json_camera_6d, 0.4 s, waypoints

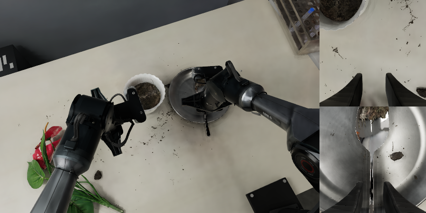R 142 0 778, -1 24 97, 100 -4 2, 24. L -127 46 652, -5 16 99, 35 93 -13, 28. Camera 749, 0 -38 -92
{"right": {"position": [0.142, 0.000, 0.778], "rotation": [-0.047, -0.971, 0.236, 0.999, -0.044, 0.019], "gripper": 0.024}, "left": {"position": [-0.127, 0.046, 0.652], "rotation": [0.934, -0.340, 0.106, 0.352, 0.927, -0.132], "gripper": 0.028}}

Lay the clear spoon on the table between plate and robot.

{"right": {"position": [0.142, -0.002, 0.785], "rotation": [-0.047, -0.972, 0.231, 0.999, -0.043, 0.022], "gripper": 0.000}, "left": {"position": [-0.127, 0.047, 0.652], "rotation": [0.934, -0.340, 0.107, 0.352, 0.926, -0.133], "gripper": 0.029}}
